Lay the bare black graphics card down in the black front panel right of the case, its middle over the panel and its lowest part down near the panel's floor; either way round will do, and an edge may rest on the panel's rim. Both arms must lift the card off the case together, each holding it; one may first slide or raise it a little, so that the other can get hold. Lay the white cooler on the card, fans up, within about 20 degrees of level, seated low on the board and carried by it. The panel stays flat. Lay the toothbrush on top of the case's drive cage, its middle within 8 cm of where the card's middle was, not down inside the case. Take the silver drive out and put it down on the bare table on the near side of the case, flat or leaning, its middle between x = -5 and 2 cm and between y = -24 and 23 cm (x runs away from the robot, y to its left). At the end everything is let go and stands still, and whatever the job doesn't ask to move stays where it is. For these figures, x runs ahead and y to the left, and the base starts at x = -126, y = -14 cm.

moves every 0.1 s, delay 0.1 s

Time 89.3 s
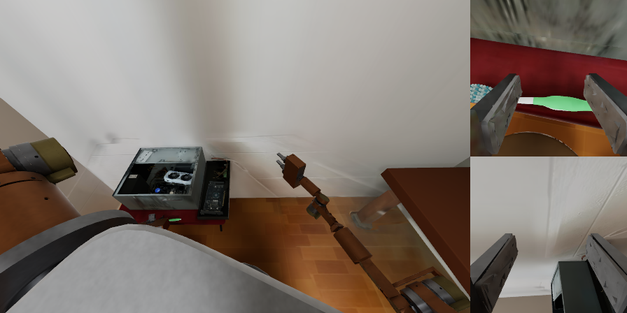C548 R551661391454510588508599493044e605642247 L386717334483569570597500524039e334615302 E523549

L503504499500483500500
L504504500500483499500
L504504500500483499500
L503504500500482500500
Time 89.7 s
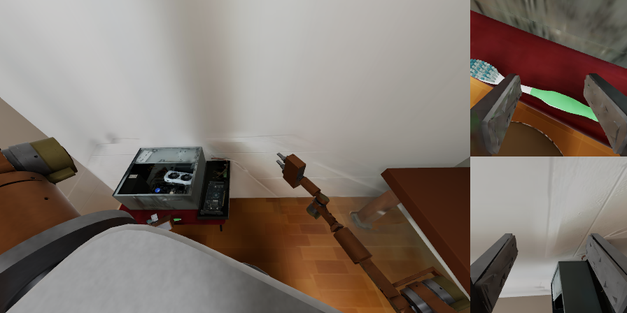C548 R551661391454510588508599493044e605642247 L386718334465569564588500548039e341623295 E523549

L504504500500482500500e520518482
L505504500500483500500e521517482
L504504498499483499500
L503504499499483499500
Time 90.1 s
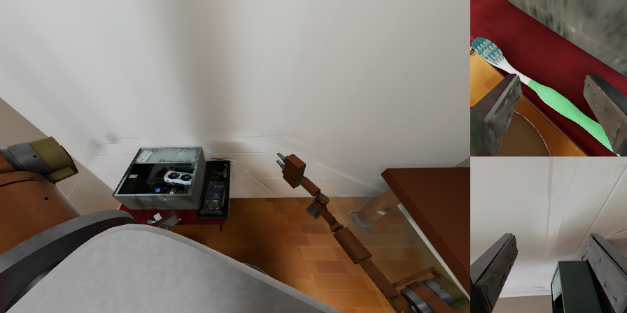C548 R551661391454510588508599493044e605642247 L387720334451569553574500567039e349630290 E523549

L504504501500483500500
L504504500500483500500e526516487
L505504500500483500500e526515486
L504505498500485500500
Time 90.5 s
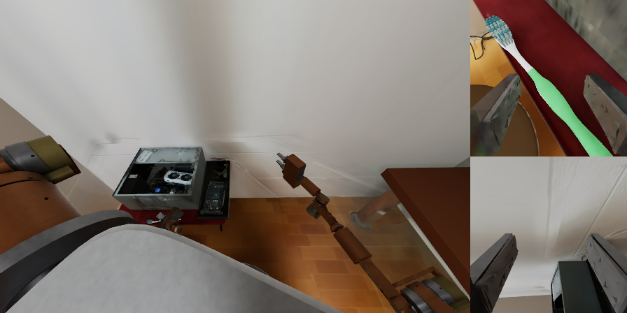C548 R551661391454510588508599493044e605642247 L388722334437569537551501586039e359636287 E523549

L503505500500488500500
L501503501500493500500
L501503501e506503491
L499504500e504502488
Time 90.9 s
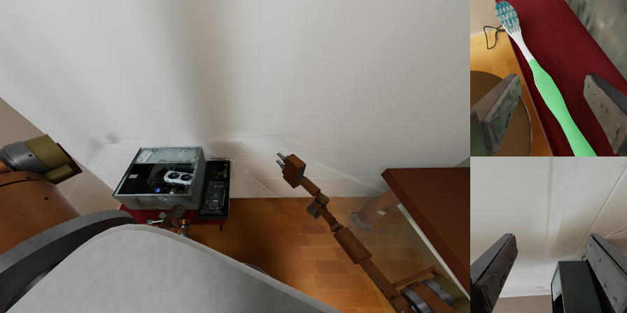C548 R551661391454510588508599493044e605642247 L389723334434569530541500591039e365639286 E523549

L499504499
L499504500
L499503500
L499503501
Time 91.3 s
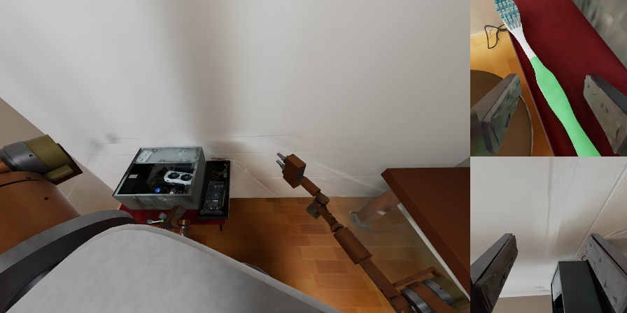C548 R551661391454510588508599493044e605642247 L389725334434569529541501591039e366640283 E523549

L499504501e503501493
L499504500e504501491
L499504499
L499503500
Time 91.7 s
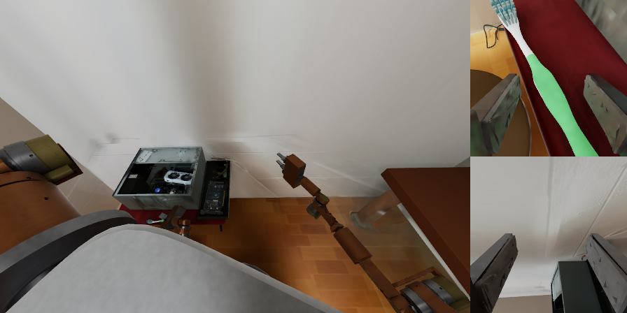C548 R551661391454510588508599493044e605642247 L388726334434569529541500591039e367640281 E523549

L499503501
L499504501
L499503501
Le502501494
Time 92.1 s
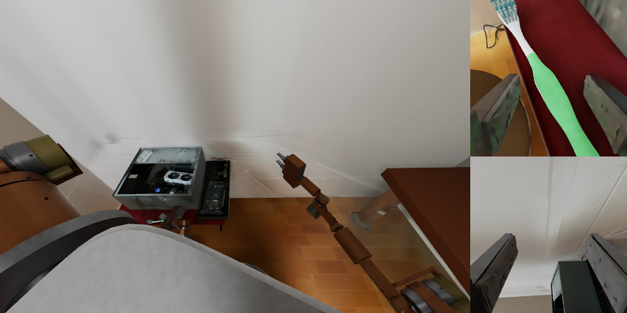C548 R551661391454510588508599493044e605642247 L388727334433568530540500592039e368640280 E523549

Le502501494
L501502499500500499495
L501501500499500499495
L500501499499501500493
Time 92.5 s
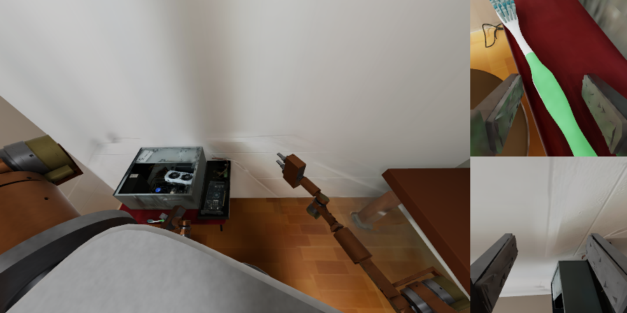C548 R551661391454510588508599493044e605642247 L389727335434569530540499592036e369641280 E523549

L499502499499501500495
L500501499499500500493
L500501498499500500495
L500502499499500500493
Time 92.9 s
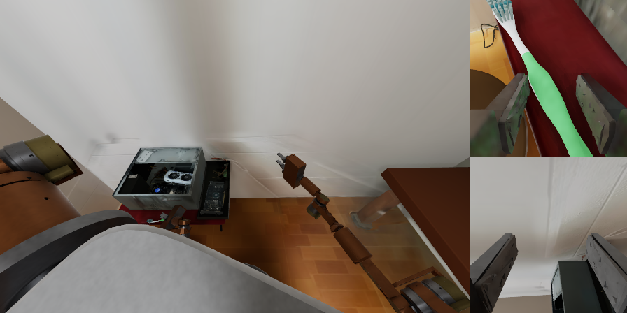C548 R551661391455510588508599493044e605642247 L388727336434569531541498591028e368641280 E523549

L500501499499500500495
L500501498499501500493
L500502499499501500495
L500501498499500500493
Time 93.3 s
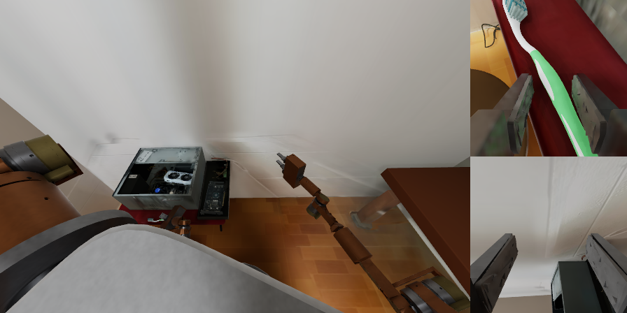C548 R551661391454510588508599493044e605642247 L388727335434569530540498592022e368641280 E523549

L502501497498501500493
L501500499499501500493
L500501500500500500493
L500501500500500500494
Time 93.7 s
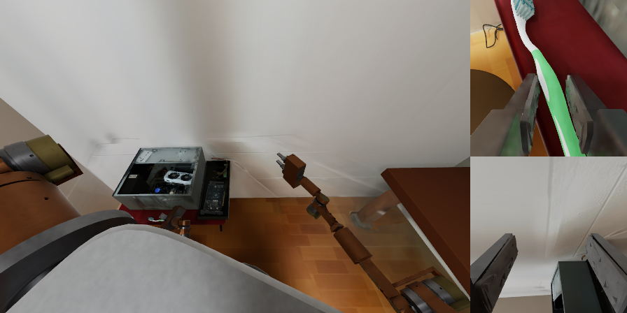C548 R551661391454510588508599493044e605642247 L388727334434569530541500591015e368641279 E523549

L500501500500500500495
L501501500500500499495
L501501500500500499495
L500501500500500500495
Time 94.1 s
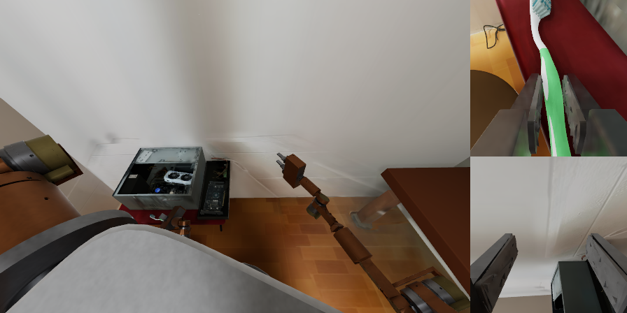C548 R551661391454510588508599493044e605642247 L388727334434569530541500591012e368641279 E523549

L500501500500500500507
hold
hold
hold
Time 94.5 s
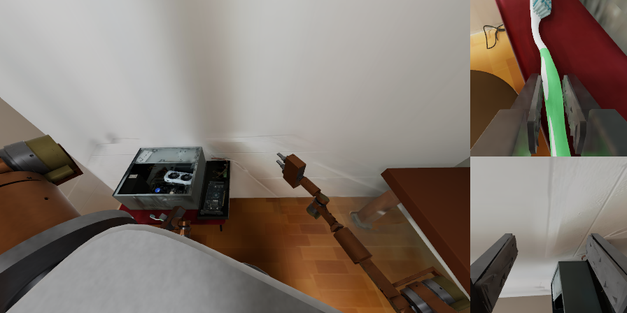C548 R551661391454510588508599493044e605642247 L388727334433568530541500591012e368641279 E523549

hold
L500497499
L501493498
L500490496
L499488496
L499487497
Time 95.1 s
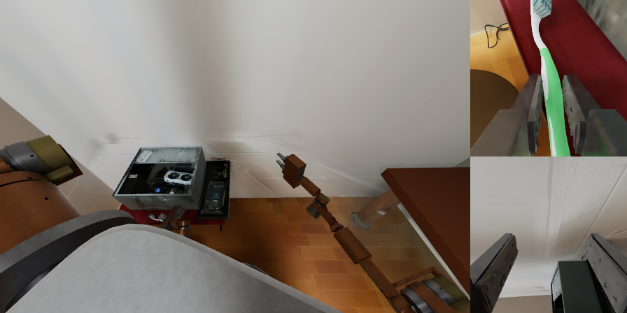C548 R551661391454510588508599493044e605642247 L388724333434569529541500591012e367640278 E523549

L500486497
L500492498
L499493499
L499488499
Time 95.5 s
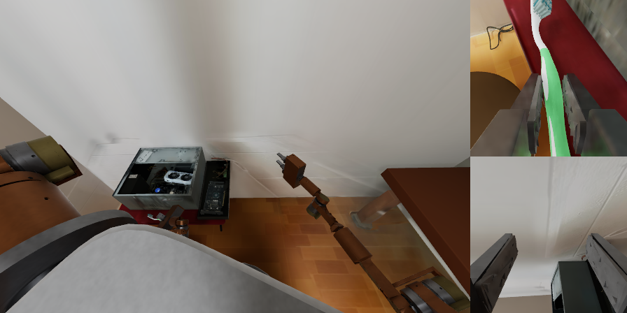C548 R551661391454510588508599493044e605642247 L388720332434569529541500591012e365639277 E523549

L499486499
L500487499e498499493
L500487499e499499492
L500486498
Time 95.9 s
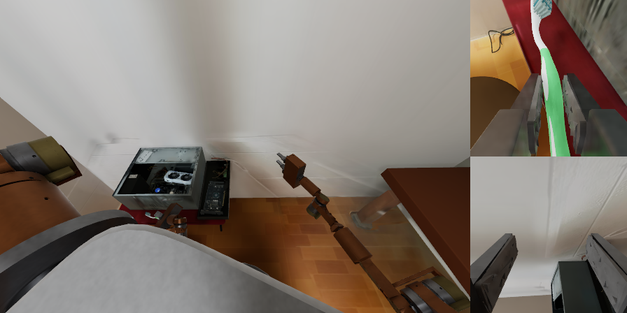C548 R551661391454510588508599493044e605642247 L388714332434569530541500591012e364638276 E523549

L500488499
L499489499
L499488499
L499486500
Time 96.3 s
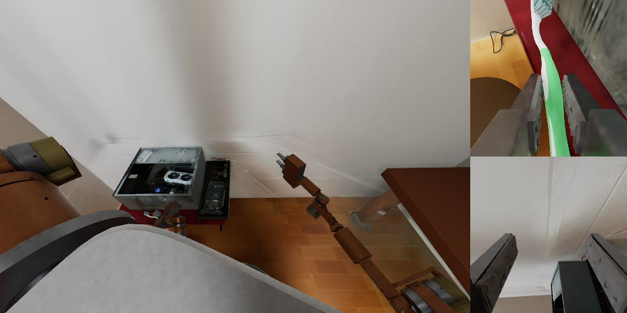C548 R551661391454510588508599493044e605642247 L388708331434569529541501591012e363638274 E523549

L500486500
L500487500
L500487500
L500486499
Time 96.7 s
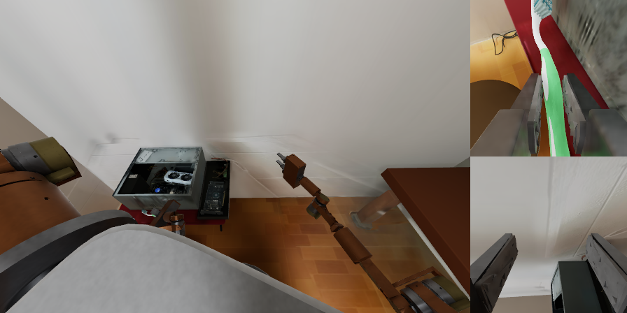C548 R551661391454510588508599493044e605642247 L388702331434569529541501591012e362637274 E523549

L500488499
L500488500
L500487500
L500487500
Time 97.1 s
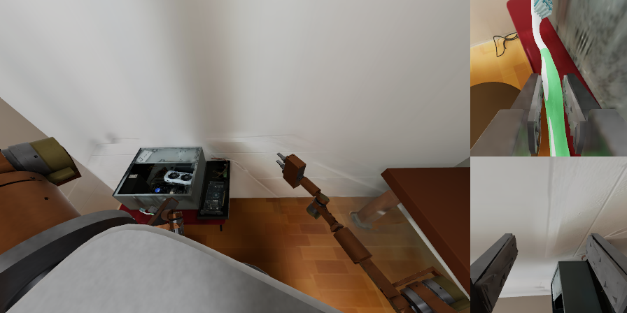C548 R551661391454510588508599493044e605642247 L388696331434569529541500591012e361637274 E523549

L500486500
L500486500e501500495
L500487500e502500494
L500487500
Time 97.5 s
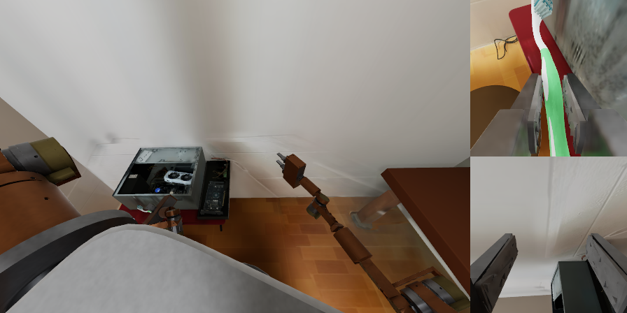C548 R551661391454510588508599493044e605642247 L388691331434569530541500591012e361636274 E523549

L500489500
L501490503
L502490507
L502489508
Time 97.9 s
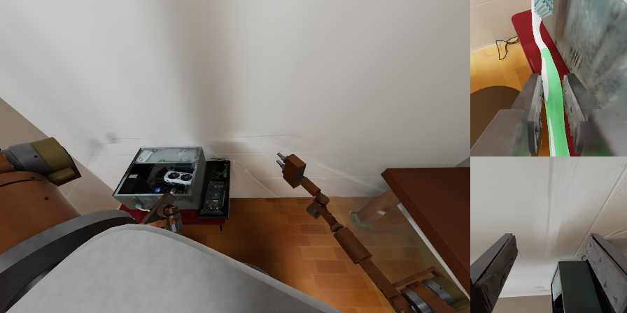C548 R551661391454510588508599493044e605642247 L389686332434569529541501591012e361637274 E523549

L502488508
L503489508
L503489508e507504502
L501492506e505503499
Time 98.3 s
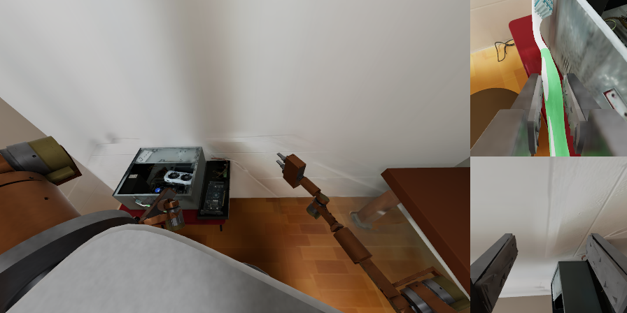C548 R551661391454510588508599493044e605642247 L389681335433569529541501591012e363638277 E523549

L502496507
L503496511
L504495513
L504495513
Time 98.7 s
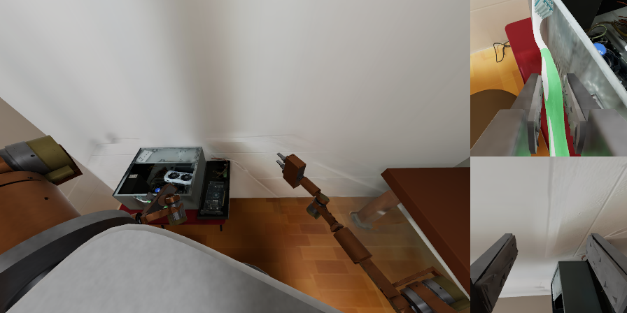C548 R551661391454510588508599493044e605642247 L391678340434569530541500591012e365639280 E523549

L504495513
L503496513
L503496513e507503505
L503496510e507503502
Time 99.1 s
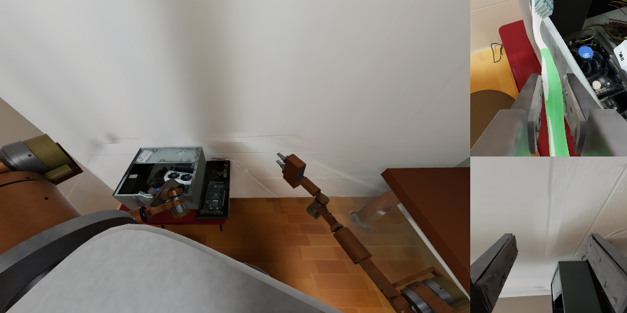C548 R551661391454510588508599493044e605642247 L392677345434569530541500591012e367640284 E523549

L503498510500501499500
L502499513
L502499514
L503498514
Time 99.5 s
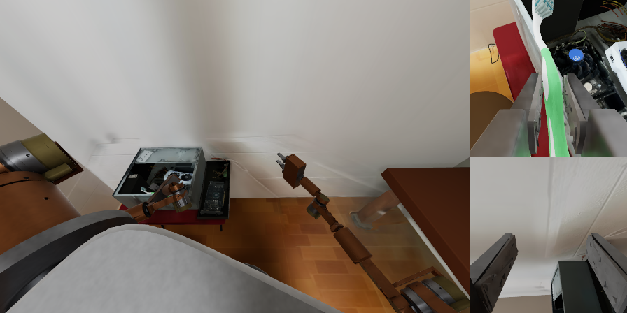C548 R551661391454510588508599493044e605642247 L393676350435569530542500591012e370641288 E523549

L503498514
L502499514
L502499514e507502506
L502499511e506502503
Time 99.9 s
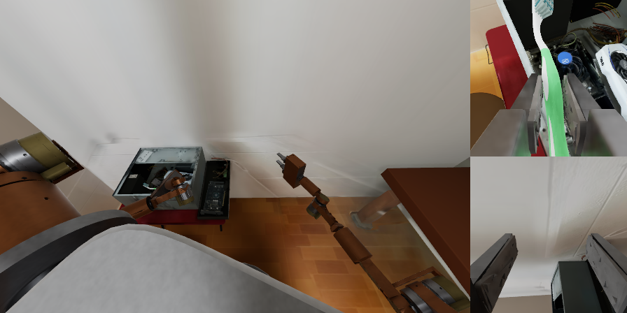C548 R551661391454510588508599493044e605642247 L394675357434569530542500591012e372642292 E523549

L502500511
L501500513500501500500
L501500514
L501500514
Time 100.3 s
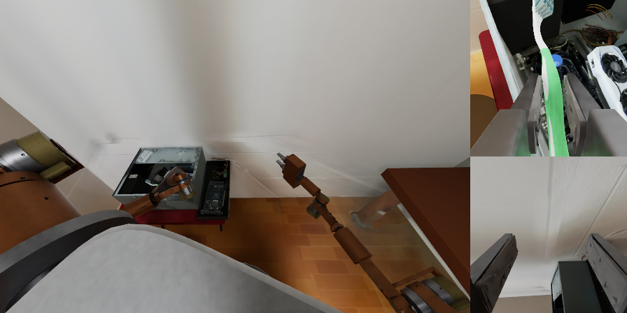C548 R551661391454510588508599493044e605642247 L395675361435569531542500591012e374643295 E523549

L502500514
L502500514
L502500514
L501500512
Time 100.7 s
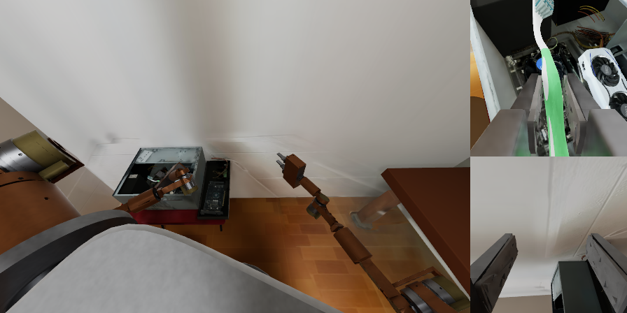C548 R551661391454510588508599493044e605642247 L396675367435569531543500591012e375643300 E523549

L501500512
L501500514500501500500
L502500514
L501500514e506501506
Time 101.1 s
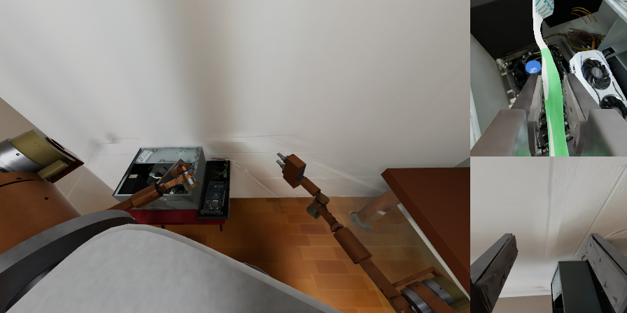C548 R551661391454510588508599493044e605642247 L396675372435569531543500590012e376642303 E523549

L501500514
L502500514
L502500514
L501500512
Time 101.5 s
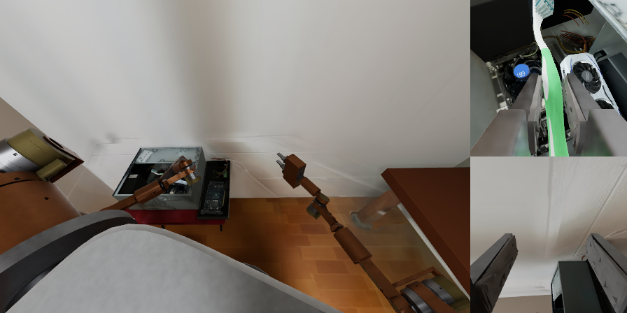C548 R551661391454510588508599493044e605642247 L397676379435569531543500590012e378642307 E523549

L501500512
L501500514500501500500
L501500514
L501500514
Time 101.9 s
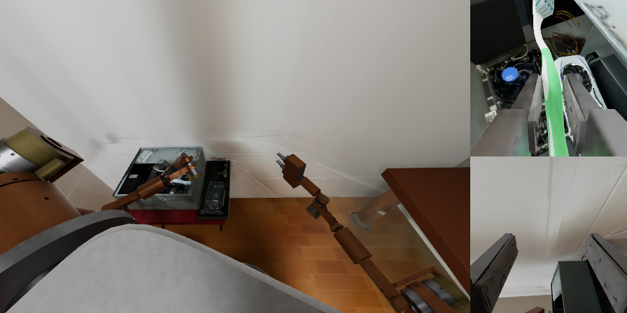C548 R551661391454510588508599493044e605642247 L397676384435569532544500590012e380642311 E523549

L502500514
L502500514
L501500514
L501500512
